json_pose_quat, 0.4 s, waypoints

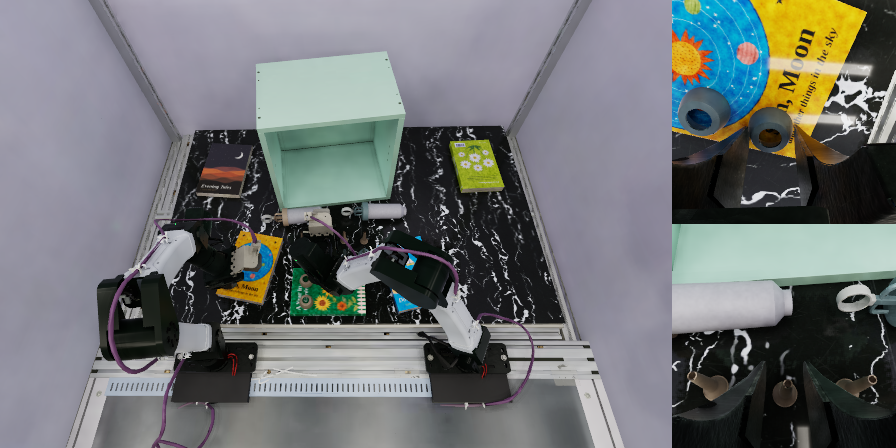R 341 49 45, 96 1 -28, 2 -100 4, 29. L 194 300 43, 2 -37 -93, -99 -11 2, 36. Camera -170 -14 957, 51 3 -86, 1 -100 -2
{"right": {"position": [0.341, 0.049, 0.045], "rotation": [0.008, 0.799, 0.019, 0.600], "gripper": 0.029}, "left": {"position": [0.194, 0.300, 0.043], "rotation": [0.134, 0.733, -0.653, 0.134], "gripper": 0.036}}

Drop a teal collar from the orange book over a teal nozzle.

{"right": {"position": [0.341, 0.050, 0.077], "rotation": [0.006, 0.798, 0.014, 0.603], "gripper": 0.031}, "left": {"position": [0.193, 0.300, 0.063], "rotation": [0.132, 0.733, -0.653, 0.137], "gripper": 0.024}}
